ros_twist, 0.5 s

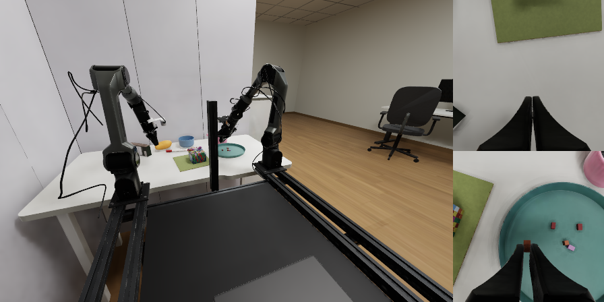R 301 -167 101, 51 20 -84, 39 -92 2, 6. L 313 202 128, -3 -26 -97, -100 -3 4, 0. Camera -613 165 442, 85 -34 -39, -37 -93 0

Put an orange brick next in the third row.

right_twist: {linear: {x: -0.029, y: 0.118, z: 0.006}, angular: {x: -0.34, y: -0.15, z: 0.28}}
right_gripper: {position: 0.003}
left_twist: {linear: {x: 0.002, y: 0.004, z: 0.001}, angular: {x: 0.01, y: -0.01, z: 0.01}}
left_gripper: {position: 0.000}
